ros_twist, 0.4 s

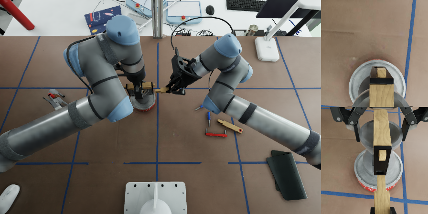R 537 -63 114, -5 58 -81, 100 8 0, 25. L 526 71 137, 0 -1 -100, 100 8 0, 81. Camera 227 -15 696, 35 -1 -94, -1 -100 1

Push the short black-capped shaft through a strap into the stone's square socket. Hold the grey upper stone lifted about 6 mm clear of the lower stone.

right_twist: {linear: {x: -0.004, y: 0.008, z: 0.003}, angular: {x: -0.02, y: 0.00, z: -0.02}}
right_gripper: {position: 0.000}
left_twist: {linear: {x: 0.000, y: 0.000, z: 0.000}, angular: {x: 0.00, y: 0.00, z: 0.00}}
left_gripper: {position: 0.040}
